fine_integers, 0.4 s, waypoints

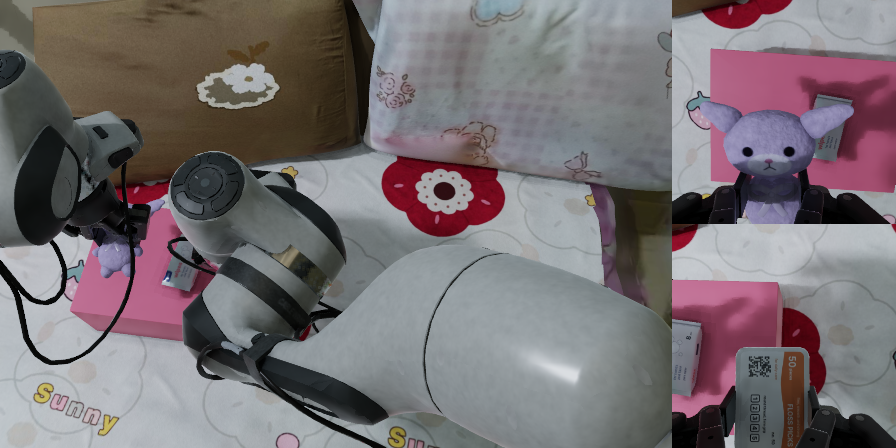R 391 181 198, 19 3 -98, -1 -100 -3, 59. L 398 371 240, 0 -1 -100, 3 -100 1, 42. Camera 65 29 990, 46 4 -89, 9 -100 0
39071,18072,19795,-30975,124,-2945,5851,39838,37077,24017,31274,489,74,4245

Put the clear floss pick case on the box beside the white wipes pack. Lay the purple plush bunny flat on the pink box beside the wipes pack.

41477,22806,14777,-31336,547,-2786,1846,41550,40505,15787,31356,-594,-91,187
